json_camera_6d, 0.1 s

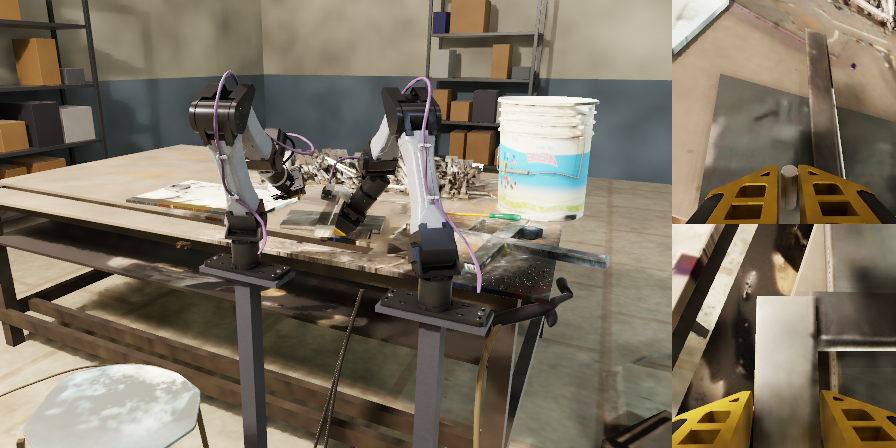R 7 10 1400, -58 69 44, 16 -44 88, 34. L -109 -87 1455, 33 29 90, 93 -28 -25, 7. Camera 454, 0 -95 -30
{"right": {"position": [0.007, 0.010, 1.400], "rotation": [-0.802, -0.580, -0.146, 0.156, -0.439, 0.885], "gripper": 0.034}, "left": {"position": [-0.109, -0.087, 1.455], "rotation": [-0.179, -0.918, 0.355, 0.928, -0.277, -0.248], "gripper": 0.007}}

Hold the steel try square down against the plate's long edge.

{"right": {"position": [0.007, -0.016, 1.418], "rotation": [-0.781, -0.593, -0.197, 0.161, -0.495, 0.854], "gripper": 0.000}, "left": {"position": [-0.103, -0.080, 1.456], "rotation": [-0.186, -0.926, 0.329, 0.930, -0.274, -0.246], "gripper": 0.000}}
